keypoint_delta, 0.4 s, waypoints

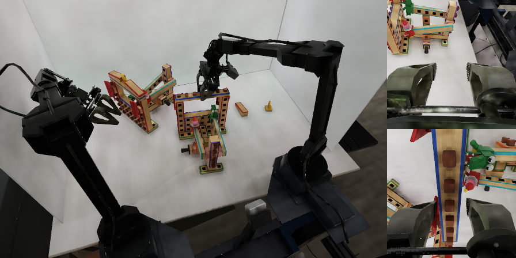R 27 603 697, -26 96 -4, 18 1 -98, 43. L -249 516 489, 78 62 -9, 7 -24 -97, 44. Camera 828, -1 76 65, 100 1 0

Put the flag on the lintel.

R534449510499501505500501496 L500500499501499498499501506
